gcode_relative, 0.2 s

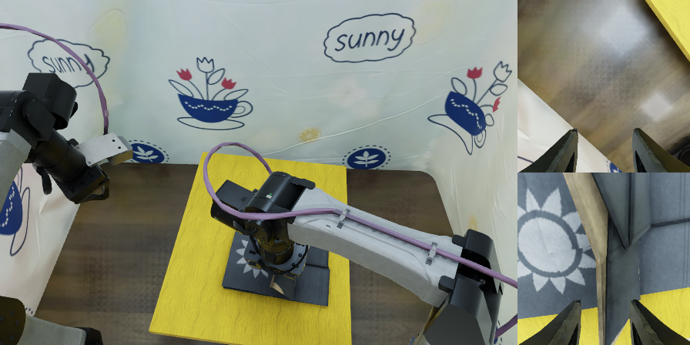R 174 -46 182, 10 -8 -99, -29 -95 5, 32. L 275 304 273, 20 -7 -98, -71 -70 -10, 36. Camera -82 -17 807, 60 2 -80, 4 -100 0

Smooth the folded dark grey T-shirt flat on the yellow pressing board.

T1 G91 G1 X-0.1 Y0.7 Z-10.6 A0.3 B0.0 C0.0 S30.9
T2 G91 G1 X0.0 Y0.0 Z0.0 A0.0 B0.0 C0.0 S36.3
